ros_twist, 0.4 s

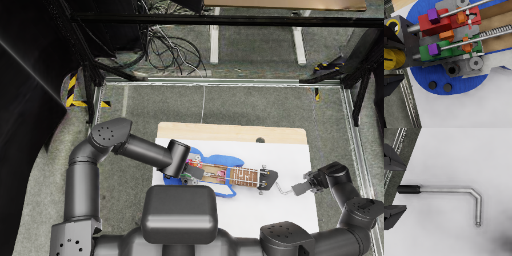R 290 -593 66, 6 -13 -99, 91 42 0, 54. L 316 69 154, 5 15 -99, -95 32 0, 40. Camera 59 -16 1364, 36 -1 -93, 3 -100 2

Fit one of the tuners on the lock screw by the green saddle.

right_twist: {linear: {x: 0.000, y: 0.000, z: 0.000}, angular: {x: 0.00, y: 0.00, z: 0.00}}
right_gripper: {position: 0.054}
left_twist: {linear: {x: 0.001, y: 0.004, z: 0.004}, angular: {x: -0.31, y: 0.05, z: 1.04}}
left_gripper: {position: 0.039}
